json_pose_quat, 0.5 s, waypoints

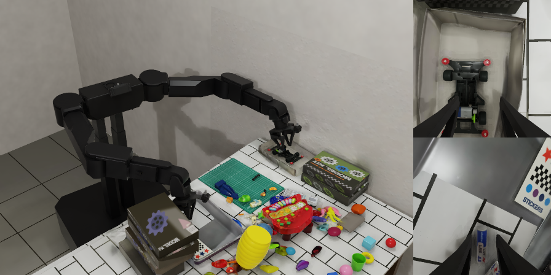R 748 -9 30, 36 -3 -93, 56 -79 24, 30. L 649 573 77, 38 5 -92, 14 -99 1, 50. Base. Camera 1782 -625 1225, -68 46 -56, 56 83 0
{"right": {"position": [0.748, -0.009, 0.030], "rotation": [0.071, 0.932, 0.314, 0.169], "gripper": 0.030}, "left": {"position": [0.649, 0.573, 0.077], "rotation": [0.011, -0.978, -0.072, -0.195], "gripper": 0.050}, "base": [0.000, 0.000, 0.000]}

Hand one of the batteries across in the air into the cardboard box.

{"right": {"position": [0.751, -0.009, 0.026], "rotation": [0.071, 0.932, 0.313, 0.170], "gripper": 0.031}, "left": {"position": [0.645, 0.511, 0.088], "rotation": [0.011, -0.979, -0.071, -0.193], "gripper": 0.044}}
